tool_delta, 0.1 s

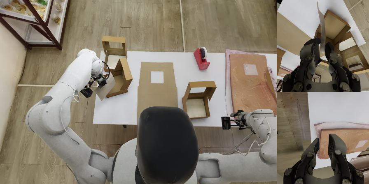R 560 1032 204, -2 97 24, -8 -25 97, 19. L -213 950 390, 2 100 -2, -74 3 67, 8. Camera 1252, 0 94 33, 100 0 0

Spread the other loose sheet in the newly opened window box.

R500500500500500500501 L478514514500500500497
